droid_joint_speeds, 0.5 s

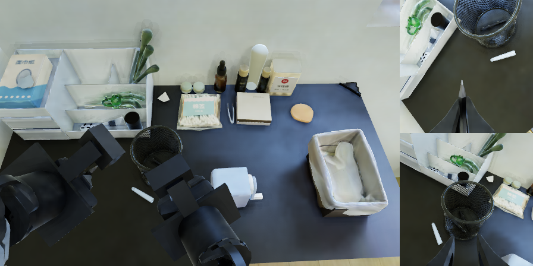R joints 17 -11 20 117 8 -35 10, 478 -43 137, 79 38 -48, 49 -86 12, 23. L joints -10 -4 -12 -119 -82 44 71, 486 92 146, 54 -10 -84, -70 -61 -37, 6. Camera 332 -71 533, 50 -3 -86, -4 -100 1

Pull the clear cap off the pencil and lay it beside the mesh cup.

[0.11, -0.02, -0.23, 0.06, -0.13, 0.13, 0.06, 0.65, 0.02, 0.06, -0.19, 0.13, -0.16, 0.03, 0.10, 1.00]
